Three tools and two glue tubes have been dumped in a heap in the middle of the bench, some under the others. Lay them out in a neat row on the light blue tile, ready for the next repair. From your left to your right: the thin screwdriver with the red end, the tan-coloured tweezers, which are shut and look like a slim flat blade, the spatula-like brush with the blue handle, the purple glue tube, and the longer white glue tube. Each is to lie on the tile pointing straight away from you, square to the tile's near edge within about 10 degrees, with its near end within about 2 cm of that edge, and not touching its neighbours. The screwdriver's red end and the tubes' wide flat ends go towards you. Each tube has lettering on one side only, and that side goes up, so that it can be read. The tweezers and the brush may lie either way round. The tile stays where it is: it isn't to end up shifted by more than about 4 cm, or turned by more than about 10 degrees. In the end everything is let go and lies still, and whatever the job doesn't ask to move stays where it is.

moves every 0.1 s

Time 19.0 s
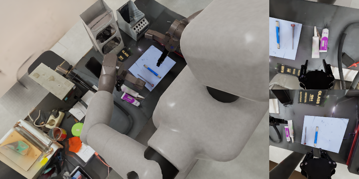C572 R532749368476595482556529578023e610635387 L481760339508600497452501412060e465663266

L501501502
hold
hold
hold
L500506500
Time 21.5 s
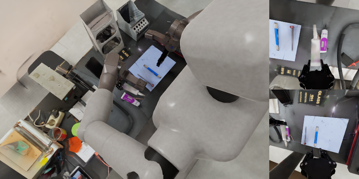C572 R532749368476595482556529578023e610635386 L481760338507600496451500413040e463660267

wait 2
R498498498499499503500 L502497499499497496490
R496495495498499507500 L505494498497493492490
R494491490497498514510 L507489496494485483490
R493487485495497520510 L512484495492479476490
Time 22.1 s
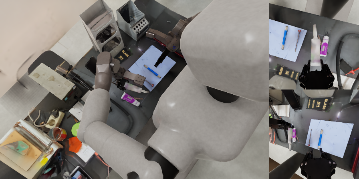C572 R528746365460589478547541578029e613633386 L486756337527596492466502406040e463660267

R496486482494497521507 L511482495491475473490e494494500
R496487483494497522500 L512481495490474472490e494495499
R494487482493497523510 L505482493489475474490
R495488483494497522509 L510481494490474472490
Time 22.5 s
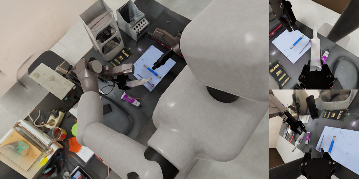C572 R523738358433567468524561576039e618631384 L492746335567575497502494400040e462660265

R495488482494497522506 L513482493489474471490
R493487480493497523500 L513482493489474471490
R493488481494497523510 L509486489488476473490
R492489481494496523509 L510486489488476472490
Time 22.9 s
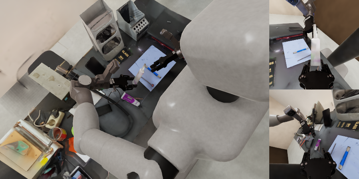C572 R519730351416535460496571570048e616638382 L498736335590539520533471410040e460661258

R492489481493496523506 L512487487488476473490
R490488482493497523500e490537483 L514485488488476472490e506518453
R489488483494498522507e489538480 L516482491490476471490
R489488484494499521506 L515482494491477473490
